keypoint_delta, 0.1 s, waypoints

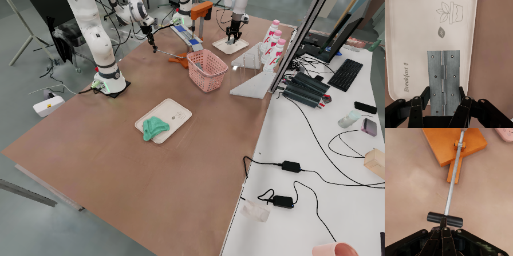R -256 757 1304, 29 96 -4, 9 -7 -99, 0. L 378 772 1483, 0 100 -1, 71 0 -70, 56. Camera 858, 4 81 58, 100 -5 0

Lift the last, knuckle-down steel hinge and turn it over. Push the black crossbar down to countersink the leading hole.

R501505500500500499500500499 L499483501471500530528499474
